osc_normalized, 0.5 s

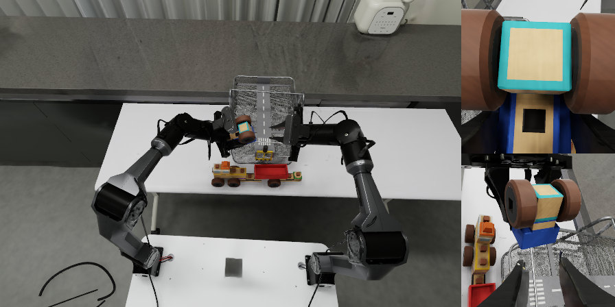R 325 -108 324, 37 77 -53, 87 -9 48, 25. L 352 -1 264, 28 -76 -59, -96 -23 -16, 52. Camera -130 -2 938, 52 3 -85, 5 -100 -1

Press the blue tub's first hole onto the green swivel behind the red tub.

[-0.016, 0.045, 0.019, 0.180, 0.253, -0.121, 0.54, -0.027, -0.011, 0.008, -0.199, 0.444, 0.282, 0.25]
